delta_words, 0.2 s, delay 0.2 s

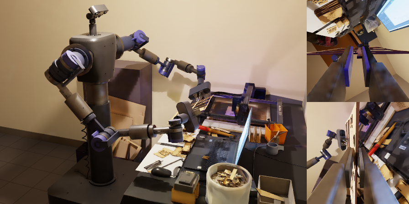R 233 652 1612, 44 21 88, 39 84 -39, 8. L 295 703 1948, -18 23 -96, 82 -51 -27, 12. Camera 895, 0 34 94, 100 0 0

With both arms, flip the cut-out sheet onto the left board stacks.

R right 12 down 43 away 15 tipnear 3 cw 4 tipleft 20 close 4 L right 6 down 25 away 17 tipaway 24 ccw 7 tipleft 10 close 6
